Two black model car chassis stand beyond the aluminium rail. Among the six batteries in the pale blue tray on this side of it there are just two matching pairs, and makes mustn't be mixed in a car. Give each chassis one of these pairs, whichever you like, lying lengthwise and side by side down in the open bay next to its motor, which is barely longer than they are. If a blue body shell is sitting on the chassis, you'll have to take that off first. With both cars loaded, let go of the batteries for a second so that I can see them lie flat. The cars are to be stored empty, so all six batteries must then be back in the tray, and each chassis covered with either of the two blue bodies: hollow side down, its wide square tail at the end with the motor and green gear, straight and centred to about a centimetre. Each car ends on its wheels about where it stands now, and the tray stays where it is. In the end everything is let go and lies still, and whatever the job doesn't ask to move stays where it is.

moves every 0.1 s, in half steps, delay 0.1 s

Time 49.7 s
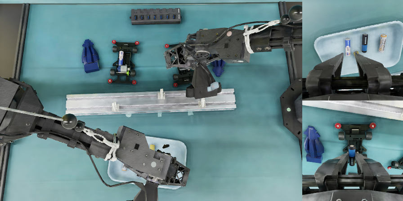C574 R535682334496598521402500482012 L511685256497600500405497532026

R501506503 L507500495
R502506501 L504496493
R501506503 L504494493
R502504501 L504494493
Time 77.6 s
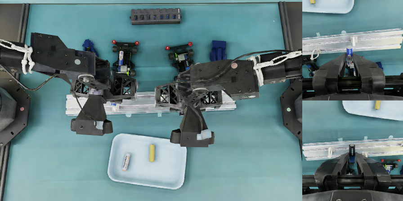C574 R527666292496600501400496502013 L482667297508600499401508509012

R468508350498512499490 L475500349500508509490
R472534378500510500490 L482520368501506507490
R476556405499510502490 L489538385500504504490
R477562444498508504490 L497552422
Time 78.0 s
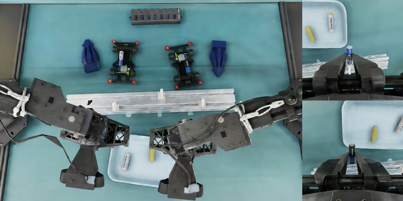C574 R526673269502600502401502510013 L477670272500600500401500512012

R477558466497506505490 L502556452498502499490
R479540480496504507490 L505548478
R484526487496502507490 L500540491
R488510487497500505490 L499520493
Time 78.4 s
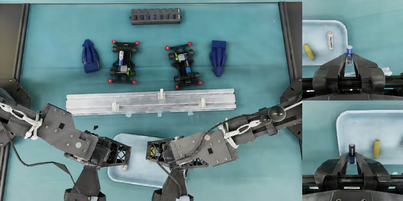C574 R524685265502600501401502514013 L477680265499600501401499513012

R491498491 L499506493
R491490491 L499500493
R489488490497498505490 L500498496
R491488491497500505490 L500498496
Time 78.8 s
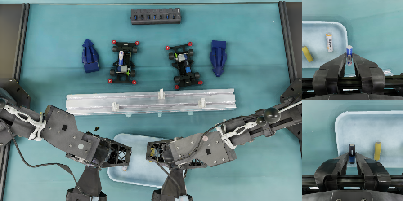C574 R524687265502600501401502514013 L477682265499600501401499513012

R490488493499500506490 L498496495
R490488493 L497498496
R492488494 L499496497
R495490497 L501496498
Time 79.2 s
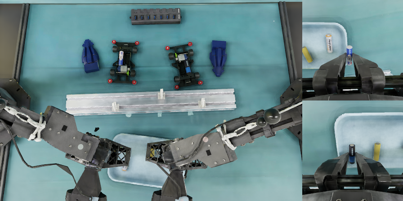C574 R523687264501600501401501513013 L477682264499600500401499513012

R495490497 L503496499
R494490499 L501496498
R495490497 L503496499
R495492497 L503496499
R495494497
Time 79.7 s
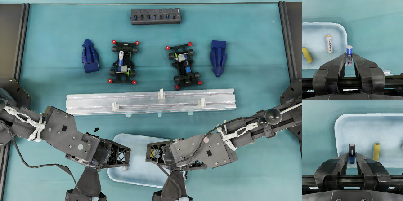C574 R523686264501600501401500513013 L477682264499600500401499513012

R496496498
R498496499
hold
hold
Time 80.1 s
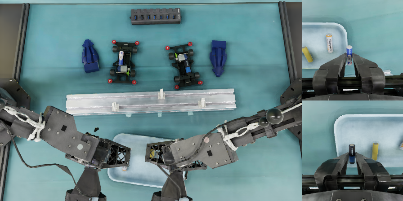C574 R523685264500600501401500513013 L477682264500600500401500513012

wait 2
R499508502
R500514500
R499520502
R504526502
R507530504
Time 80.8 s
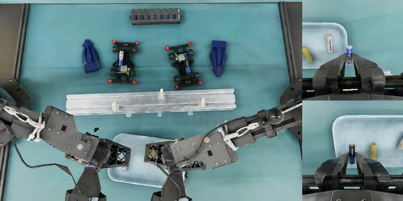C574 R522685263498600500401498513013 L477682264500600500401500513011

R509534504501500494490
R513536506502500492490
R513534506502500492490
R513530506501500494490
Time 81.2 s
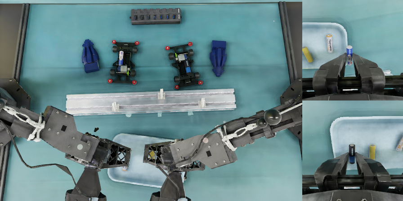C574 R521686263497600499401497513013 L477682264500600500401500513011

R513526506501500494490
R514526507502500492514
R515526510502500492500
R513526509502500492500
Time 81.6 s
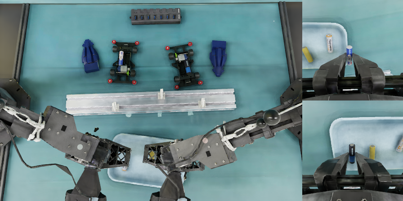C574 R521687263497600499401497514019 L477682264500600500401500513011

R512520508503500495492
R506512505502500496491
R503506504501500498494
R501504503
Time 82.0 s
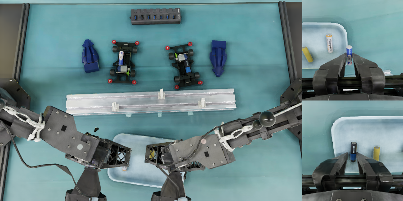C574 R522690263499600500401499514017 L477682264500600500401500513011

hold
hold
R496490500
R492480498
R488462496
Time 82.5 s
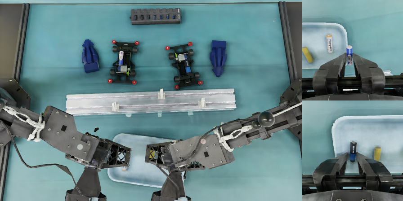C574 R523690264501600500401501514017 L477682264500600500401500513011

R482444495
R487422500499498502500 L508500502
R490402506497496501500 L517498502
R508394538495494497500 L537498503
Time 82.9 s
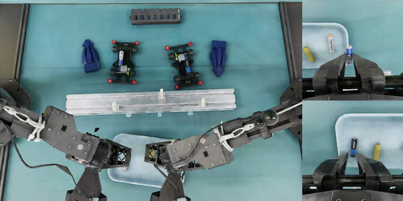C574 R524684264505600502401505513017 L478681264501600500401501513011

R525398566495492493500 L549504505
R535418605496490487500 L568512507
R543442629496488480500 L580516511
R537462644496488476500 L571526511
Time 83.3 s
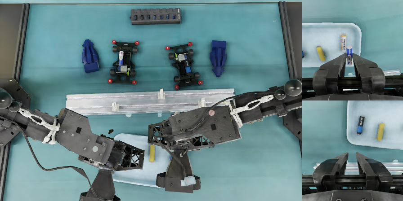C574 R528671277513599501401513505017 L487680263501600499401501513011

R528470649497488474500 L560534510
R516474651499486475505 L536536509
R504480652501484476505 L518534509
R501496650503484477500 L507522508
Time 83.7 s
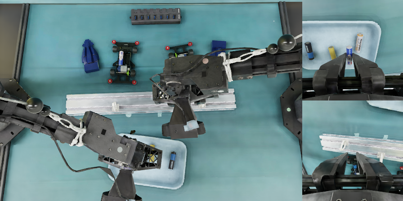C574 R534667304530595501405530496019 L496685263500600500401500513011

R501506650504486475500 L504514509
R500538621504488479500 L504508511
R500564594505490482500 L502508510
R497574555504492488500 L502506510
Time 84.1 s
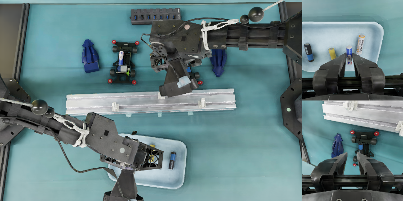C574 R535672328544590505411544489021 L496686263500600500401500513011

R493572528502492492500 L502508510
R490552511502494496500 L501504507
R490538506 L502502505
R489518504
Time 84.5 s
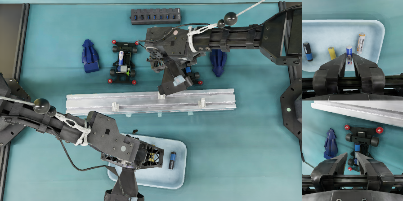C574 R536684333549587507414550486021 L497687264500600500401500513011

R492504503
R493496501
R493494501
R495494502
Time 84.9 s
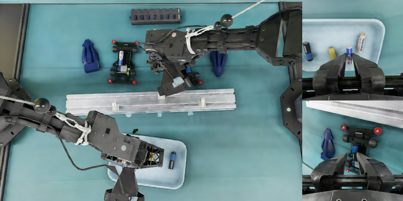C574 R535686333549587508414550486021 L497687264500600500401500513011

R493494501
R495494502
R496494500
R496496498
hold
R498496499
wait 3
R504506497499498502500 L499508502
R506512496499496502500 L498514504
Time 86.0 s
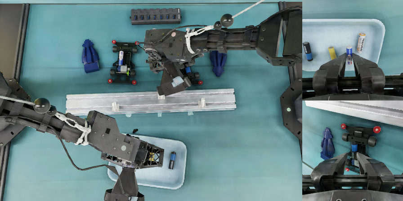C574 R535686334548587508414549486021 L497687264500600500401500513011

R508518497 L496518503
R511520496 L493522505
R513520497 L490522506
R512522499 L491520504
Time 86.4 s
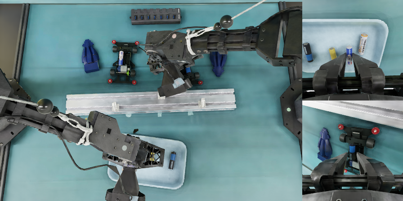C574 R534688334547588509413547484021 L498689264501600499401501513011

R511520496 L494514504
R510518498 L499510502
R512518499 L497508501
R510514498
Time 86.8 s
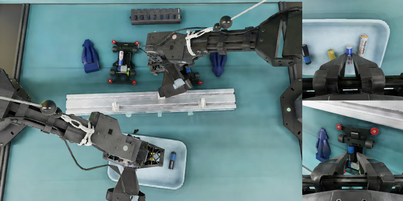C574 R534689334546588509413547484021 L497691264500600500401500513011

R509514496
R510512498
R510510498
R508510497
R507510499
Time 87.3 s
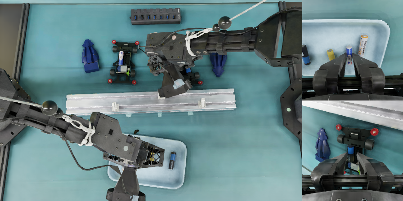C574 R534690334546588509413547484021 L497691264500600500401500513011

R507506499
R504504500
R503504499
R503502499500498500478 L500500500500500500514
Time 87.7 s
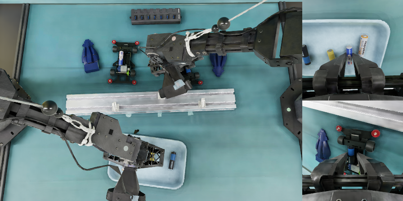C574 R535691333547588509414548484021 L497691264500600500401500513011

R503502499500498500478 L500500500500500500507
R500500500500500500487
R500500500500500500488
R501500498500500500488
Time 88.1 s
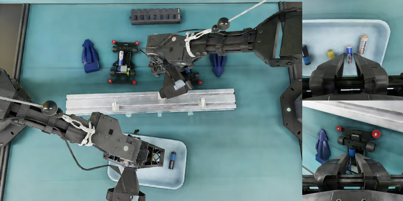C574 R535691334548587509414548484013 L497691264500600500401500513018

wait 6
R495490502 L505490498
R491480504 L508480497
R489462504 L508464497
R486446506 L507452499
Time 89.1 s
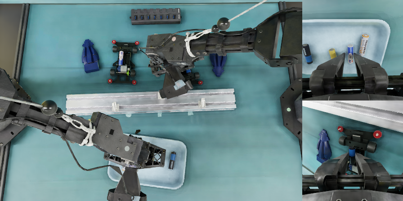C574 R536690333549587509415550484013 L498689264499600500401499513018

R484428505 L501430503501500503500
R484412505502498505490 L497410505501500503500
R486400497502502510490 L475398528499498506500
R490394488500504513490 L454398546500498509500
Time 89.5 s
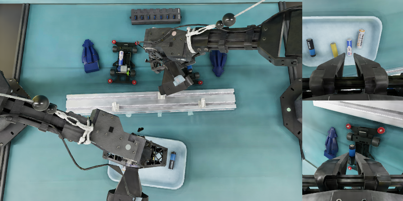C574 R536682333551586509416551483013 L497680265495600501401495513018

R500402451499508520490 L433418580500496513500
R508414417499510524490 L414444604502496519500
R514442375500512527490 L416468626502494523500
R514466352499514529490 L426482638503494526500
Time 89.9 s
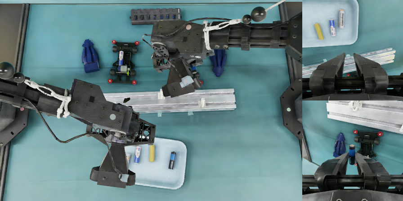C574 R537668324543590506410543488013 L487668279487599501402487512018

R503482343496516530490 L446490643503494526504
R492492342495518531490 L462494647503494526500
R471498349497518532490 L479498648503496526500
R454500351499518533490 L494504649503496526500
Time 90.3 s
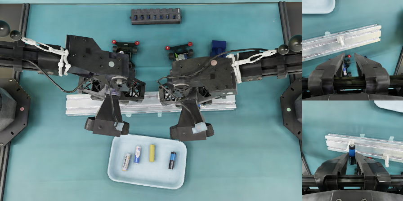C574 R537666296527596502404527497013 L479665304472596502404472509021

R429510366500518531490 L509516646503496526500
R408516375499518529490 L519526640503496526500
R403542404498516526490 L522550612503496521500
R408562425499514524490 L519568588500498518500
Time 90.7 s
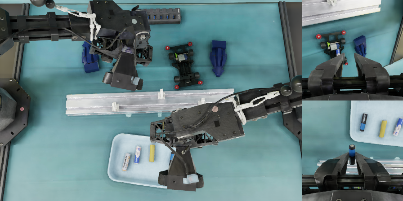C574 R527670273511599501401511507013 L481669329459591502409459506021

R431572454499510520490 L513576549500500513500
R450570475501508516490 L507572526501500512500
R468552488499506511490 L504554509
R480540495499504506490 L501540503
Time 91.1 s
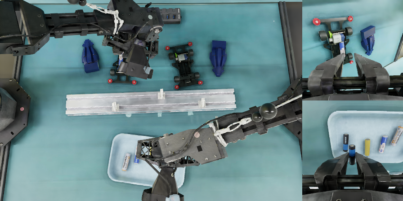C574 R518682265502600501401502512013 L483681339452588501413452505021

R489522499 L502520501
R491510500 L498510499
R493502501 L496502498
R494500499
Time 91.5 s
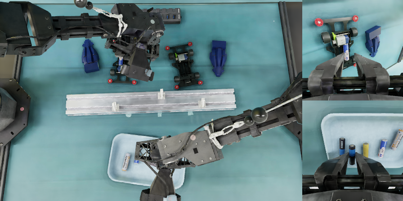C574 R517686265501600500401501513013 L484685339452587501413452506021

R494500499
R493498501
R494498499 L496500498
R494498499 L496500498
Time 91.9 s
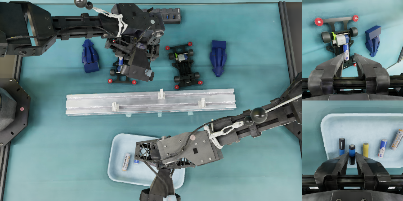C574 R516686265501600500401501513013 L484685339451587502413451506021

R496498500 L497500496
R496496500 L497500496
R496498500
R496498500
R496498500
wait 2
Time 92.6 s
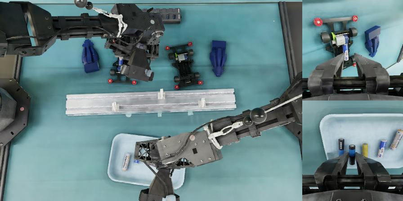C574 R516686265500600500401500514013 L484685339451587502413451505021

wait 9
R500508500 L497508501
R497514501 L495516502500496500500
R499520502 L496522503
R501522503 L498526504
R503518504 L498528504
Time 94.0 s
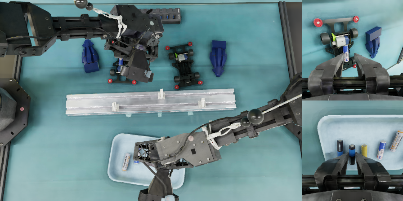C574 R515688264500600500401500514013 L483687339451587502413451505021

R505516503 L496530503
R507514504 L496524503
R507512504 L497520501
R509510504 L501514503
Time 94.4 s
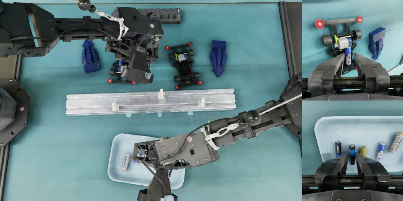C574 R515689264499600500401499514013 L483690339451587502413451505021

R508506506 L502512505
R509506504 L502510505
R508506506 L503506504
R504504504 L504504504
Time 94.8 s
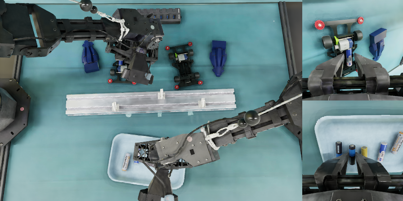C574 R515690265499600500401500514013 L483691339451587501413451505021

L504506504
L504504504
L503504504
L503502504
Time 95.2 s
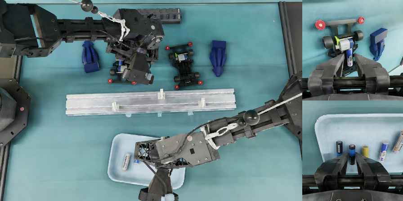C574 R516690265500600500401500514013 L483691339450587501413450505021

L501502503
R500500500500500500514 L498502504498498499479
L499502502501500498479
L501500503501500498489
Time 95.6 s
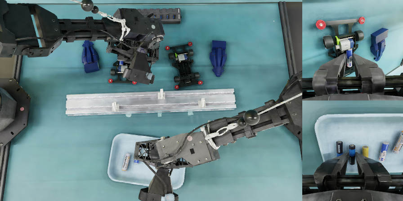C574 R516691265500600500401500514019 L484691339451587501413451504012

R498498499500500500492 L498498499500500500489
R500498500500500500491 L498498499500500500489
R498498499500500500494
R498500499
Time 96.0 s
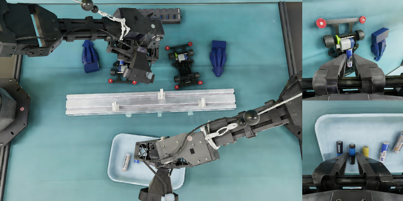C574 R516691265500600500401500514017 L484692339451587501413451504012

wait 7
R495490497 L505488503
R488480496 L509478504
R488462496 L511462505
R490452497 L513448505
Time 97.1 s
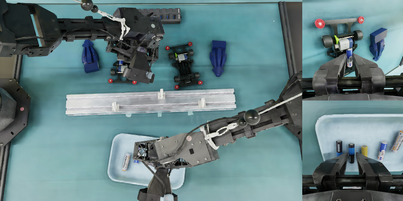C574 R515689265501600500401501514017 L483690339450587500413450504012

R499432502 L513430506
R505412507 L511420505
R530400529499500506500 L513414493501502494490
R553402551499498506500 L512412481500502491490
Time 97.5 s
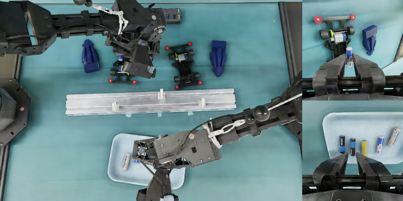C574 R516680265502600501401502514017 L484680339450587500413450503012

R583426580 L520422443500504487490
R599452601 L528432404499506484490
R600474617500498500500 L533454364499508479490
R596486625 L531472345497508479490
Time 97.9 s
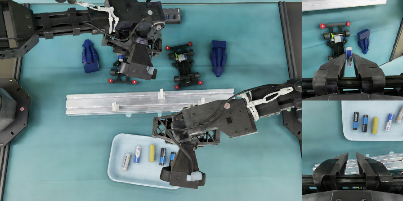C574 R529668279500600500401500512017 L487668330457590501410457503012

R586496633500498500540 L529484340496508476490
R576500634500498500540 L526490341496508476490
R566506641501500498535 L525494343497508474490
R560508642501500498516 L527498344497506474490
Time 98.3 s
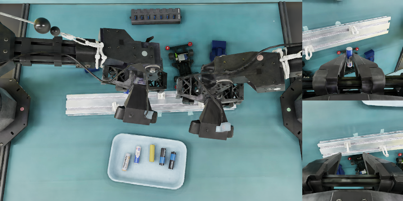C574 R542666303499600500400499510054 L491666304470595502405470506012

R558512643499500497506 L529502340496506473490
R555514644 L531504341496506473490
R557522641499500497500 L533514344496506476490
R560528635 L536524348496506478490
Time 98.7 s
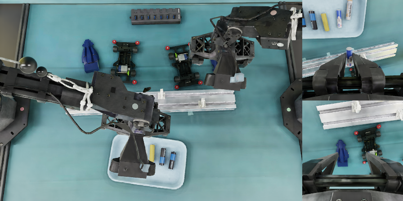C574 R551666329498600501400498509064 L496666278485599502402485509012

R554550615 L535554377496506480490
R550564597498500495500 L532582404497506483490
R535574560 L525592441497504487490
R527580536 L513594469499502493490
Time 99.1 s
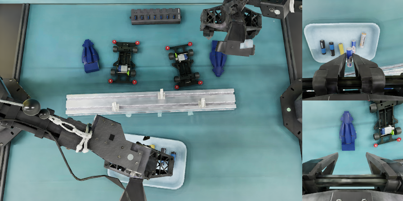C574 R559673350499600502400499509064 L501674258497600500401497513012

R518568509 L505576485
R516558499496498496500 L500562491
R512538495 L499538493
R513524493 L497526492
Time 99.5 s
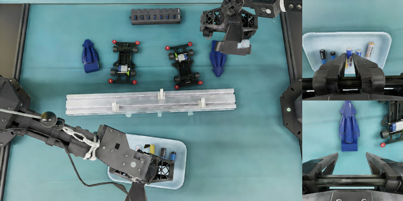C574 R560681354498600502400498508064 L503684256500600500401500513012

R511516492 L497516492
R511514492 L496516494
R513514493 L496516494
R512514490 L497514492
